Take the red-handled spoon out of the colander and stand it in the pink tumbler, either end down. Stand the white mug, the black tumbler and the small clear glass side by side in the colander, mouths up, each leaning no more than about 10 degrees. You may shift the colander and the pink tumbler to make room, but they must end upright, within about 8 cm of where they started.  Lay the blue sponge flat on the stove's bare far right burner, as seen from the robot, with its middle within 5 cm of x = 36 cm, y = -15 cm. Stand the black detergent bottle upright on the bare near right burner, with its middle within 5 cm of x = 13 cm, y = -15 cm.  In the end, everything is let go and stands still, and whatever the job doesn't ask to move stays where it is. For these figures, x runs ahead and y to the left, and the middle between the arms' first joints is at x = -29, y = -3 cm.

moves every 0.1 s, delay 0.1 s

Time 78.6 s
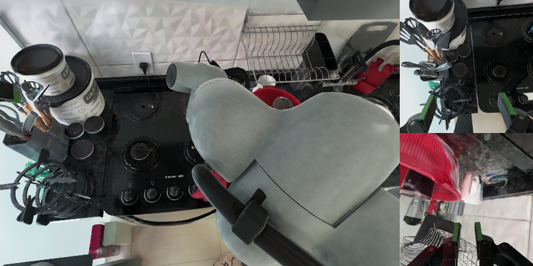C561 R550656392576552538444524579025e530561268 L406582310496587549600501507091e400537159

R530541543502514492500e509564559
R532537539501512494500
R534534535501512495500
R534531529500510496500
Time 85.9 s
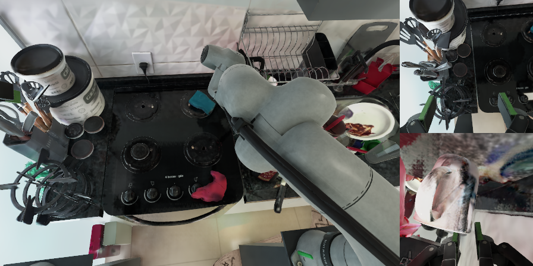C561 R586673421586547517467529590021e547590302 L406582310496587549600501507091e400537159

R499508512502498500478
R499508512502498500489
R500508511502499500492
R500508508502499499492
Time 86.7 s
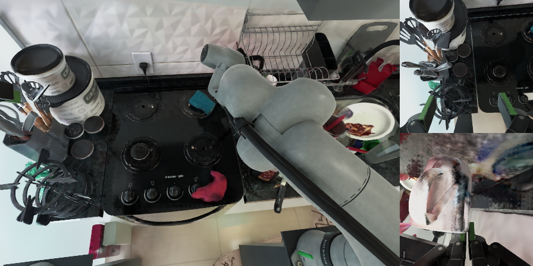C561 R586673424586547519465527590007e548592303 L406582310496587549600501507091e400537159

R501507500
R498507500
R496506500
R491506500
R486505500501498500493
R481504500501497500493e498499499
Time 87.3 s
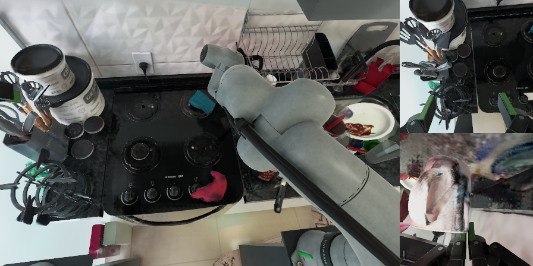C561 R585673424586547519465527590006e548592304 L406582310496587549600501507091e400537159

R477503499500496500493e496496497
R473501498500495501493
R470500497500495502493
R471499496500495502494
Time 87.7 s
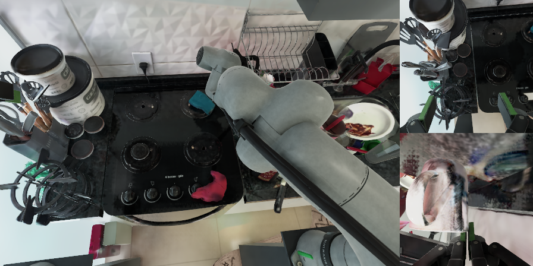C561 R580674425586545523462528588006e547593303 L406582310496587549600501507091e400537159

R472498496500495502494
R480498496500497502494
R486497496500498502494
R492497497
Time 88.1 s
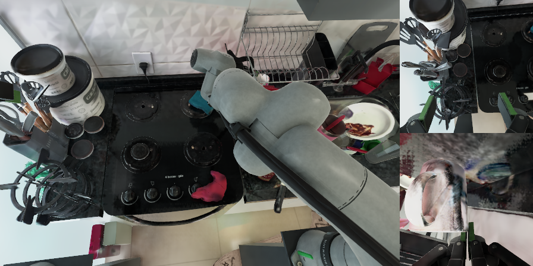C561 R575674425585545526459528587006e546593302 L406582310496587549600501507091e400537159

R494497497
R494497497
R494497497
R495497497
R497497497
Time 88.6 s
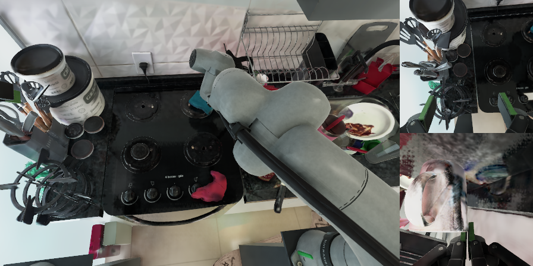C561 R573674424585546526458528586006e546592301 L406582310496587549600501507091e400537159

R500497498
R502497498
R502497499
R502497499
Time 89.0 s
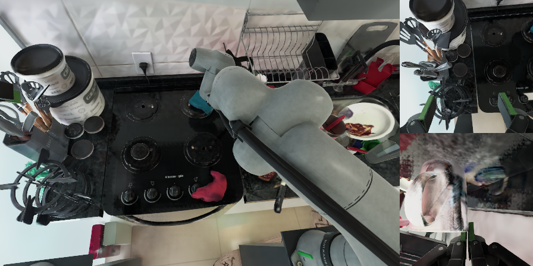C561 R573674424584548526457527586006e545590301 L406582310496587549600501507091e400537159

R502497500
R501497501
R501497502
R501497502
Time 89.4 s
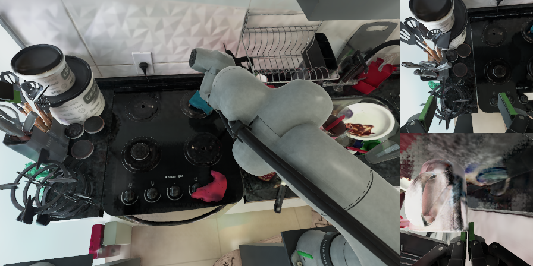C561 R573674423584547526458527586006e545590301 L406582310496587549600501507091e400537159

R497496503504499503494
R492496504508498506494
R487495502510497509494
R484495498511497510494
R482495493510498509494
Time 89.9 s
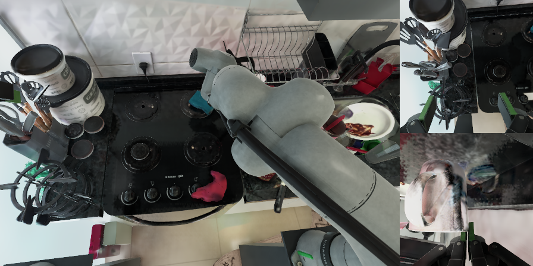C561 R570673425580551533453516587006e543587299 L406582310496587549600501507091e400537159

R482495490509499508494
R482495490506500506494
R482496491504501504494
R484496494502501503494
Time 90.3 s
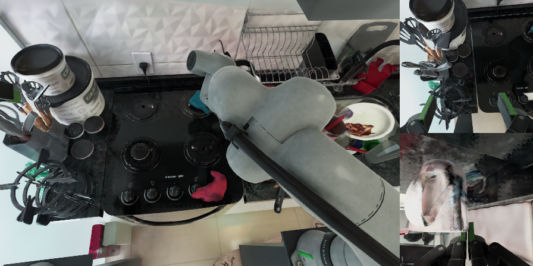C561 R563673422576553538451507587006e540583295 L406582310496587549600501507091e400537159

R486498497
R491500498
R495502499
R497502499
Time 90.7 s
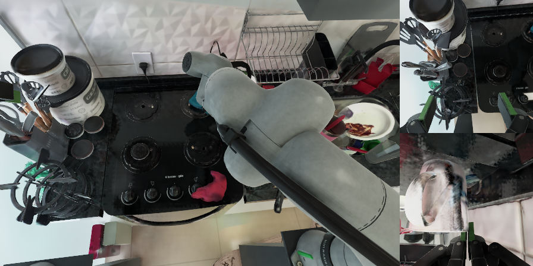C561 R560672421575553539451506587006e539582293 L406582310496587549600501507091e400537159

R498502499
R498502499500502501520
R499502500500502501520
R499502500500502501518
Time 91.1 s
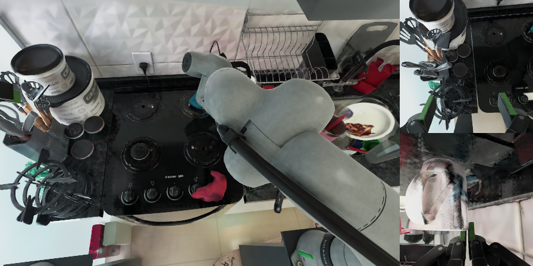C561 R560672421575553539451506587017e538582293 L406582310496587549600501507091e400537159

R499502500500502501508
R499502500
hold
hold
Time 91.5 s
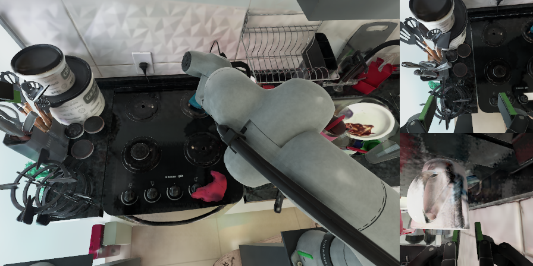C561 R559672421575554538452505588025e538582293 L406582310496587549600501507091e400537159

R500502502
R501502502
R501503502
R501503502
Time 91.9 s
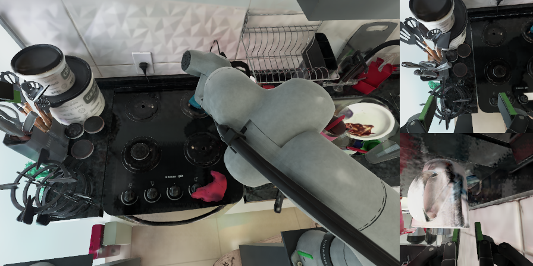C561 R559672421575554537453505588025e539582293 L406582310496587549600501507091e400537159

R498502499498499504500
R496501497495498508500
R492500494492497514500
R490499491490496519500
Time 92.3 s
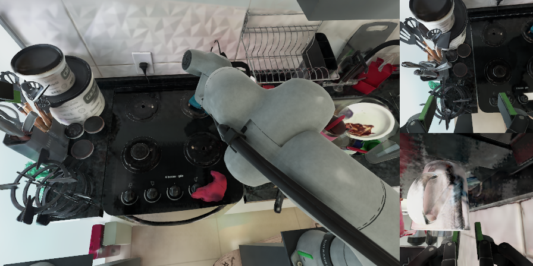C561 R559673421573557536453505588025e540580294 L406582310496587549600501507091e400537159

R490497489490496520500
R491496486490496518500
R492497486492497513500
R493499486494497509500
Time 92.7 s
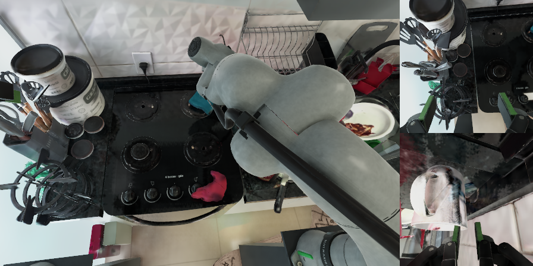C561 R558672421564570532451504587025e542574296 L406582310496587549600501507091e400537159

R494501488496497506500
R495502490497497505500
R496502491498497504500
R497501492498497504500
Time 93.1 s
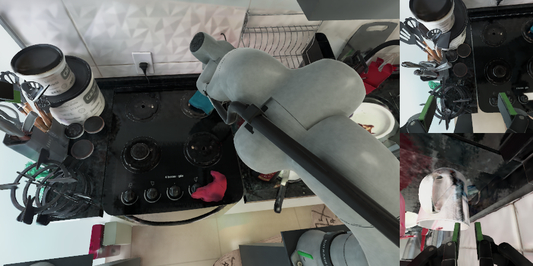C561 R556672420562572531450505587025e544571296 L406582310496587549600501507091e400537159

R499500492498498503500
R501500493
R502500494
R502501497
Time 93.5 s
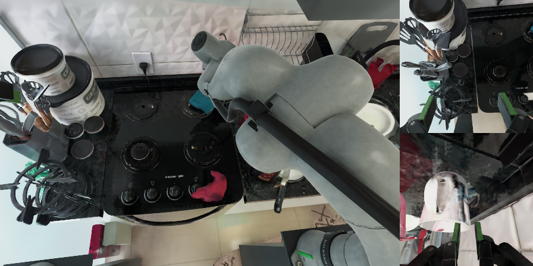C561 R556672418559575531449504586025e544569295 L406582310496587549600501507091e400537159

R502501499
hold
hold
R500500502
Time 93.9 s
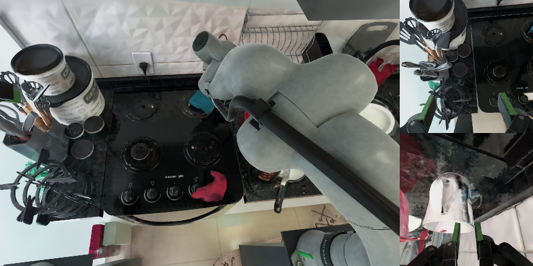C561 R556673417558575531449505586025e544568295 L406582310496587549600501507091e400537159

R500500502
R500500502
R501500502
R501500503
R501500503
R501500503
R501500503
R501500503
R501500503
R501500502
R500500502
hold
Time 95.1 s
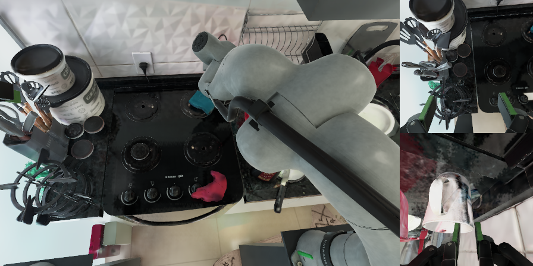C561 R556673418559575531449505586025e544568295 L406582310496587549600501507091e400537159

hold
hold
hold
hold
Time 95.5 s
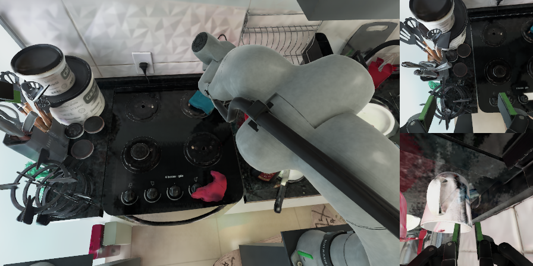C561 R556673418559574531449505586025e544569295 L406582310496587549600501507091e400537159

hold
R502502502
R504505504
R507509506
R509512508
R509513508
R507512508
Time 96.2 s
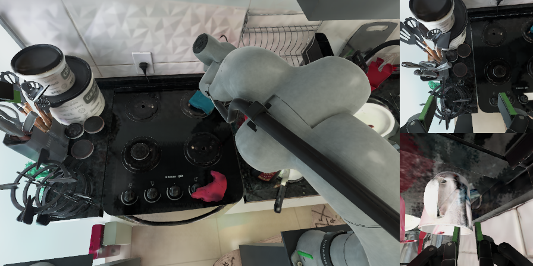C561 R558675419560573531449505586025e544571296 L406582310496587549600501507091e400537159

R503509506
R500506505
R498504504
R498503503
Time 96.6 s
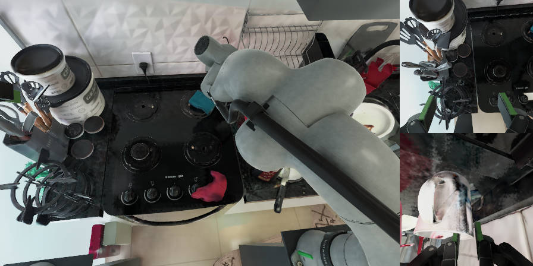C561 R560676420561573531449506586025e545572297 L406582310496587549600501507091e400537159

R498503503500499503474
R499503502500499502474
R499504501500500502478
R499503499499500502489
